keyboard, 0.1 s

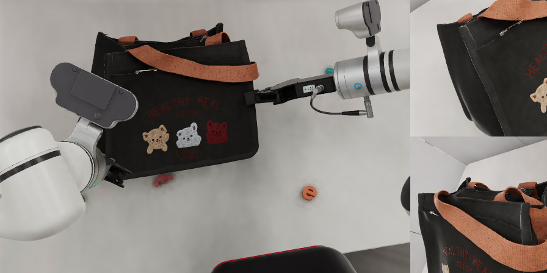R 76 876 300, -86 51 0, 45 76 47, 8. L -142 810 181, 2 97 25, 89 10 -45, 9. Camera 1038, 0 97 26, 100 0 0

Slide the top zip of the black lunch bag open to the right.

R> a2 s4 k3 x8 L> a5 f6 s4 e1
